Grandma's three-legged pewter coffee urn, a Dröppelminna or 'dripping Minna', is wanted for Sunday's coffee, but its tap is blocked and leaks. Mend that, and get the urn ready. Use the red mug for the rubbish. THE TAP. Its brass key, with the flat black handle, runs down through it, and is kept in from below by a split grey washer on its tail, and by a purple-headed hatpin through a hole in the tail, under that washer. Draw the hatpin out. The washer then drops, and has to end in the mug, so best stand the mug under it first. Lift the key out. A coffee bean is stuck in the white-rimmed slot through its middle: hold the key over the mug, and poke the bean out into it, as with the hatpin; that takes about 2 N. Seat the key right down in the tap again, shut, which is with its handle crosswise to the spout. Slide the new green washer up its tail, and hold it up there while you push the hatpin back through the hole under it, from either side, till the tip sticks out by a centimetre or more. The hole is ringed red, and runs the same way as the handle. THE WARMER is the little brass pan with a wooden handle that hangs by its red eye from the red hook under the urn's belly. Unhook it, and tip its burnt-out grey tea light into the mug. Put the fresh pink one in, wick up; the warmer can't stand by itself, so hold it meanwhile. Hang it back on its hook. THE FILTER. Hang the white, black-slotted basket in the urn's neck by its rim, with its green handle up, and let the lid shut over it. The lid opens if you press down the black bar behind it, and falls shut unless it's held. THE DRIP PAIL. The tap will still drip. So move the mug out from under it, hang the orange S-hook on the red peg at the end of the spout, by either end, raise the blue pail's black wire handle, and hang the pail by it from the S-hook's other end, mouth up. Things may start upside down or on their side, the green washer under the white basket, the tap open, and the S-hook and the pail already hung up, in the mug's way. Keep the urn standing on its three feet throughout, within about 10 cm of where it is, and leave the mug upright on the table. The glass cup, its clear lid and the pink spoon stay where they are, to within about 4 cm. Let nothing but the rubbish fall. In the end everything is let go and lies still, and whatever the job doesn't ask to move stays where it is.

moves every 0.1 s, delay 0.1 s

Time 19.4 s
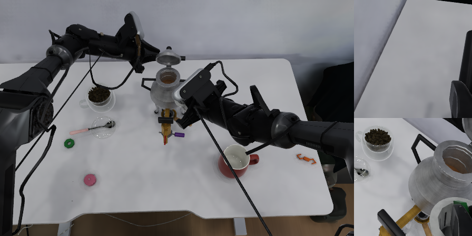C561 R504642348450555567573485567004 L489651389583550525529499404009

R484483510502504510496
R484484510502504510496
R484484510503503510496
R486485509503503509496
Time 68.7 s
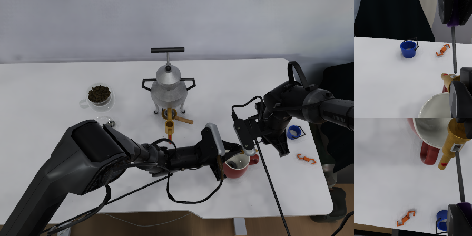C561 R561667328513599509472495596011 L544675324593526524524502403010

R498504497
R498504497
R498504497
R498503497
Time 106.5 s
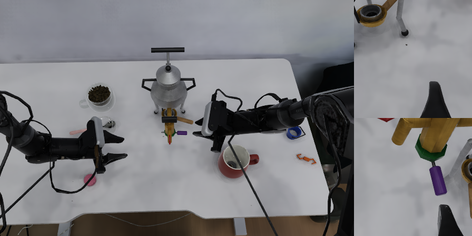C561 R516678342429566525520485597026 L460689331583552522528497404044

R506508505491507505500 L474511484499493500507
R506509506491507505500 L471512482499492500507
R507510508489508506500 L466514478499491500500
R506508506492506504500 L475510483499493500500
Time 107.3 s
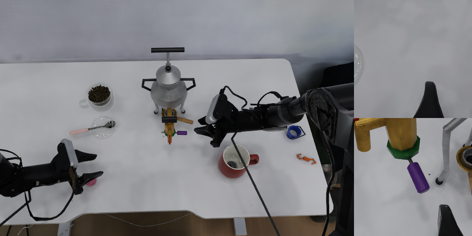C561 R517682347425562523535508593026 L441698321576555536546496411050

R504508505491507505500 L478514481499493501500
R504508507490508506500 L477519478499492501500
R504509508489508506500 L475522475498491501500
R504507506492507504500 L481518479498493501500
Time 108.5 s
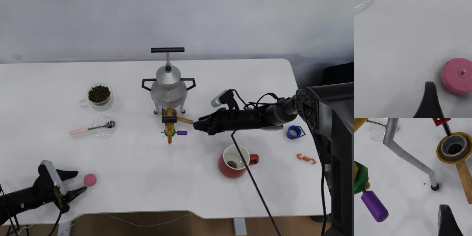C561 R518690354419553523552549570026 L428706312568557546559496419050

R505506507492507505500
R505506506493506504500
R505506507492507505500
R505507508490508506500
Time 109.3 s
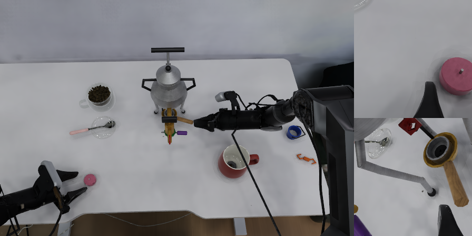C561 R518694357416549524554566553026 L428706312568557546559495419050

R504501503
R504501503
R504501502
R503501502
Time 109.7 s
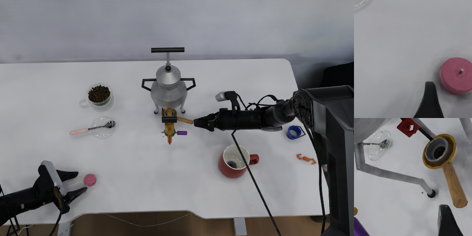C561 R518694357416549525554566552026 L428706312568557546559495419050

R502502501
R501502499
hold
hold
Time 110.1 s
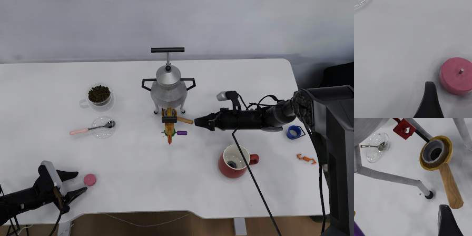C561 R519694358417549526555567551026 L428706312568557546559495419050

hold
R492505502 L504502501501500501500
R484510505 L508504502502501502500
R479513508 L514509507
R475514509 L519513513
R480511507 L515511514
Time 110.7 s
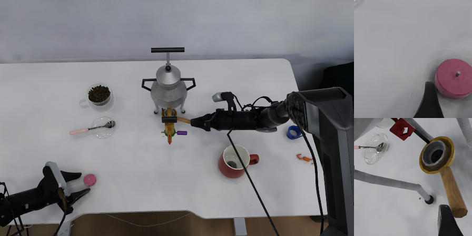C561 R515697359416548526554567551026 L431708312568558545557496418050

R487508506 L508507514
R493504504 L502503511502498500500
R497502503 L500501509
R498501503500500499495 L499500508502499500494
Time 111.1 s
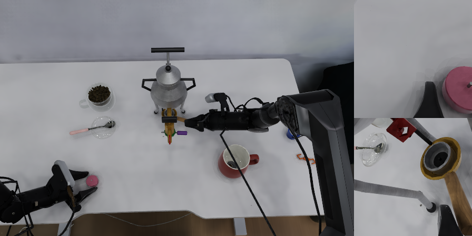C561 R511699360416548526554567551026 L434711313568558545558496418050

R498501502500500499495 L499500508502499500494
R498501502 L499500508
R498501502 L499500507
R498501501 L499500506
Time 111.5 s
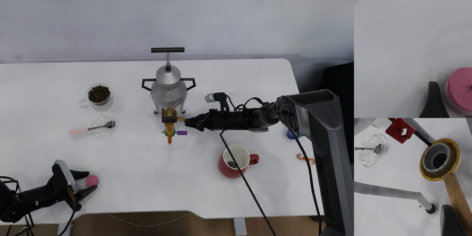C561 R511700360416548526554567551022 L434711314568558545558497418045

L499500503
R499501500500500499478 L500500502501499500460
R500500500500500500477 L500500501500500500460
R500500500500500500488 L500500500500500500465
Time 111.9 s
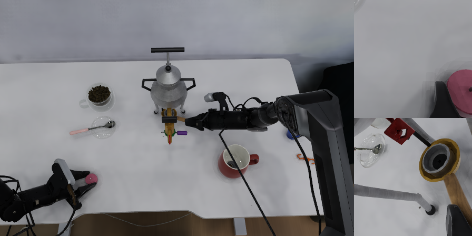C561 R511700361417549526555566551013 L434711315567557547558497419035

R500500500500500500488 L500500499500500500465
R500500500500500500488 L500500499500500500465
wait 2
R500499500 L500496500
R500498500 L500492500
R503497498 L500481499
R505496497 L500472499
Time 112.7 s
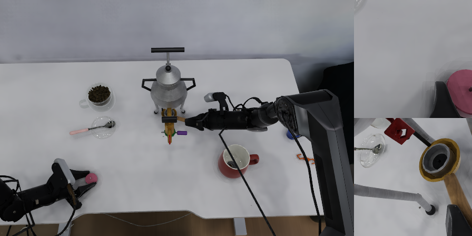C561 R511700361417549526555566551013 L434710316567557547559498419035

R508495495 L501478498
R510493494 L501488497
R513494492 L501495497
R515495492 L500497497
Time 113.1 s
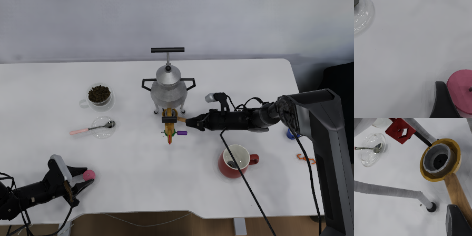C561 R512699360417549526555567550013 L434704316567557548559498419035

R523496488 L500498497
R529498484 L501498497
R531498483 L501499497
R518491491503499501490
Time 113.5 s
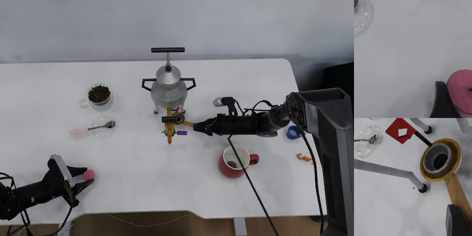C561 R519701355418551526557567548013 L434703316567557547559498419035

R512486495504498502490
R510485496504498503490
R510485494504497503490
R509485495504498503490
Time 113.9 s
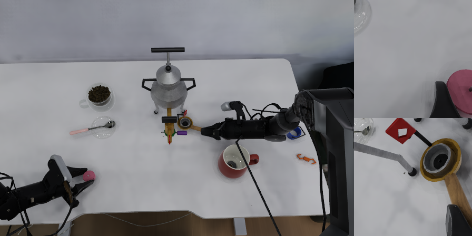C561 R524702352419553526558566547013 L434703315567557547558498419035

R507485496504498503490
R506485497504498504490
R505485497504498504490
R506485497504498504490
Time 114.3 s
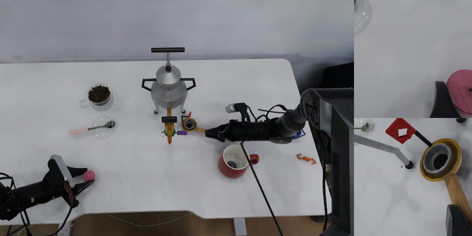C561 R528702351419553526558566547013 L434703315567557547558498419035

R504485497504498504490
R501485499504498503490
R499484500504498503490
R498485501504498504490
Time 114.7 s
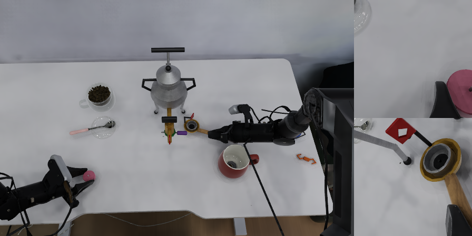C561 R530702350419553526558566547013 L434703315567557547558498419035

R498485501504498504490
R498485501504498503490
R498488501503498503490
R498492501502499502490
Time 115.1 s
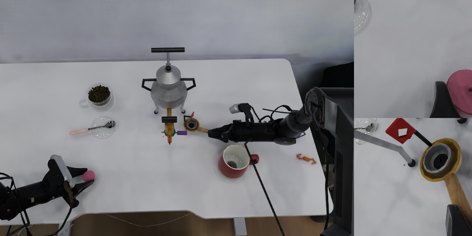C561 R529699350418551526557566549013 L434703315567557547558498419035

R499496500
hold
hold
hold
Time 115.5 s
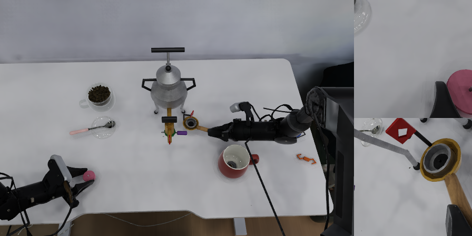C561 R529698350417550526555566550013 L434703315567557547558498419035

hold
R518490502501502501490
R535479504502504502490
R541476496502505503490
R539478486502505504490
R530484479501504503490
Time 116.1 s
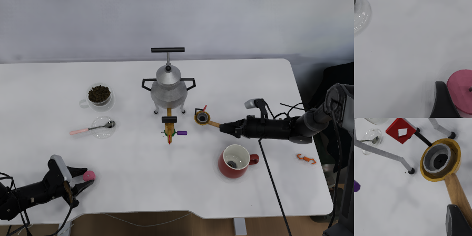C561 R539692351417547531556567549013 L434703315567557547558498419035

R525486473501503503490
R523486471502504503490
R521486471502504502490
R518485469501504501490
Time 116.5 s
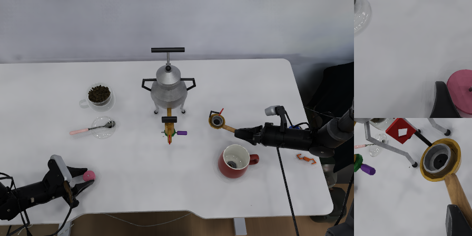C561 R549686342418543536556568546013 L434703315567557547558498419035

R516483466501504501490
R513483466500503501490
R510485463500503500490
R507486461499503499490
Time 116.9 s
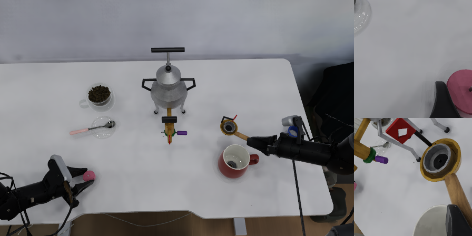C561 R555680332420542542559568544013 L434703315567557547558498419035

R505487462499503499490
R505498462498503498490
R505508464496503496490
R504513467496502495490
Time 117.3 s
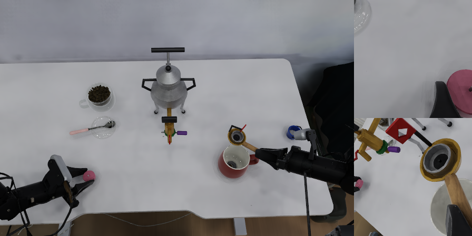C561 R558675321422543546561568540013 L434703315567557547558498419035

R502514471495501496490
R501512479496500498490
R500510487501497495490
R499508492507495491490
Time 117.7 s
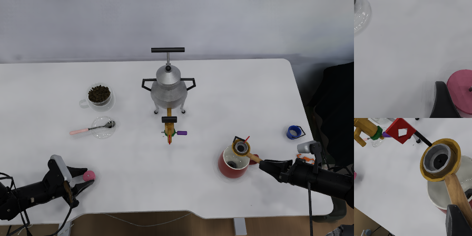C561 R560677314426547548566565539013 L434703315567557547558498419035

R498507494510493488490
R499507496512492486490
R501507499512491487490
R502506501513489487490
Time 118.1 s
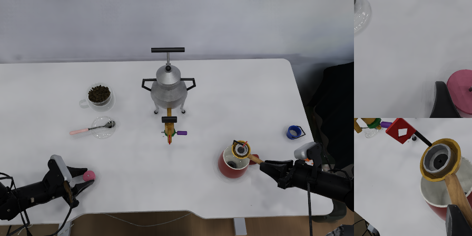C561 R561678314428549550570550552013 L434703315567557547558498419035

R502506502512488489490
R503506504511488490490
R502506503509489492490
R501505502508489493490
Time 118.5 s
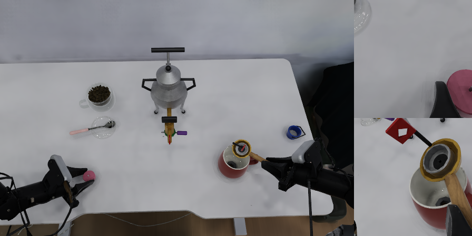C561 R562679316429549550568533565013 L434703315567557547558498419035

R501505502509488492490
R501505501508489493490
R500505499504492495490
R498505497501495497490
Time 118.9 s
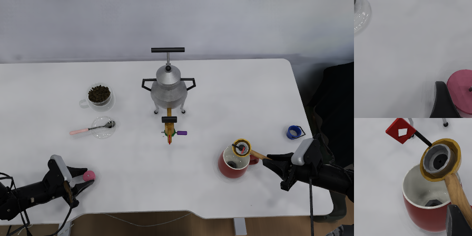C561 R563679318427549549563520575013 L434703315567557547558498419035

R498505497499497499490
R498505497498497499490
R498505497498498499490
R498505496
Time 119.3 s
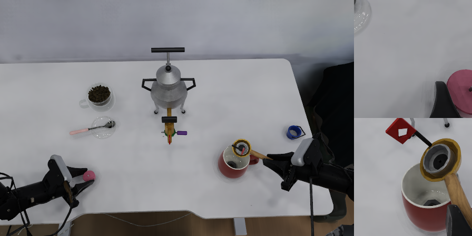C561 R563679318427549548562518576013 L434703315567557547558498419035

R498504497
R499503497
R499502498
R499501499
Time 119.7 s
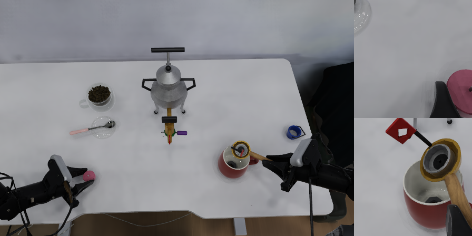C561 R563680318427550546561518577013 L434703315567557547558498419035

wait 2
R500499502504497495490
R500497504509494490490
R501495506513492485490
R503493508516492483490
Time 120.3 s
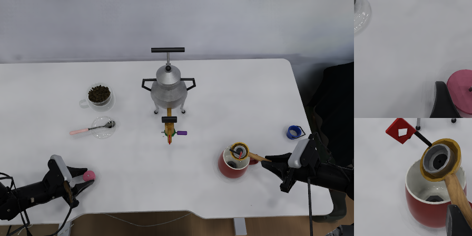C561 R562680318427552545558512581013 L434703315567557547558498419035

R503493508517492485490
R503494508517492487490
R503495508518491489490
R502495509520491491490
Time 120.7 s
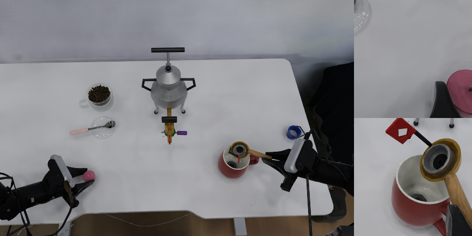C561 R563678320430555547549488586013 L434703315567557547558498419035

R502494510520490492490
R502493512521491493490
R501492511519491491490
R500491509518490489490
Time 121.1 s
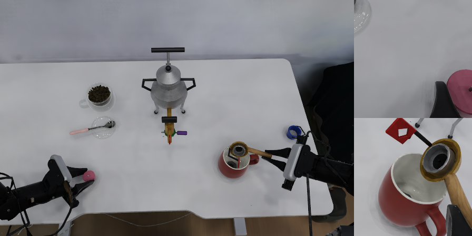C561 R563678322430552548535466587013 L434703315567557547558498419035

R500490509517490488490
R500489510518490487490
R500490509517490488490
R500492508515491490490
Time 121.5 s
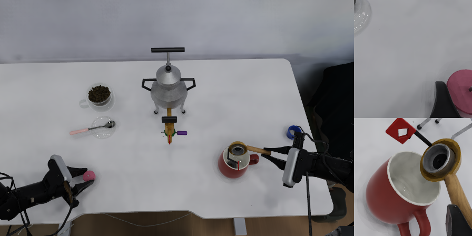C561 R562676323429551548519448583013 L434703315567557547558498419035

R500492507514491491490
R500492506514491491490
R500492505514490491490
R499492505514490491490
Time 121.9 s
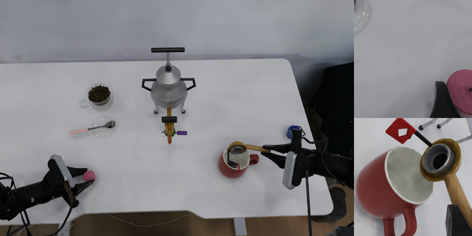C561 R561674324429551548505435576013 L434703315567557547558498419035

R499492504513489491490
R499493504513489492490
R499493504513489492490
R498493504513488492490
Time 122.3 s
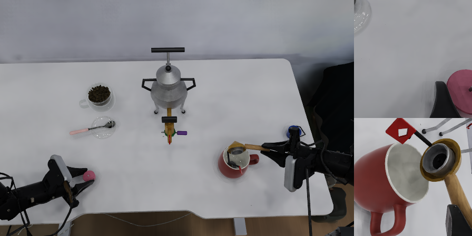C561 R560673324427551545490426567013 L434703315567557547558498419035

R499494503514489493490
R500495502514489495490
R500495501515490497490
R500496501516491500490
